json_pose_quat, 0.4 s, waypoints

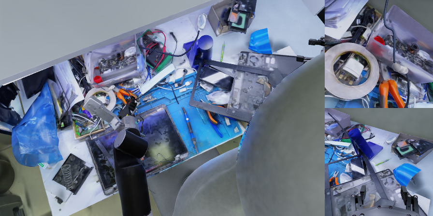R 254 -425 261, 74 34 -58, 41 -91 -3, 69. L 414 145 38, 73 -11 -67, 30 -84 46, 17. Camera 129 123 819, 26 -12 -96, -43 -90 0
{"right": {"position": [0.254, -0.425, 0.261], "rotation": [0.107, -0.870, -0.178, -0.447], "gripper": 0.069}, "left": {"position": [0.414, 0.145, 0.038], "rotation": [0.160, 0.884, 0.236, 0.371], "gripper": 0.017}}

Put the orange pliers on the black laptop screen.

{"left": {"position": [0.380, 0.121, 0.047], "rotation": [0.161, 0.884, 0.230, 0.374], "gripper": 0.000}}
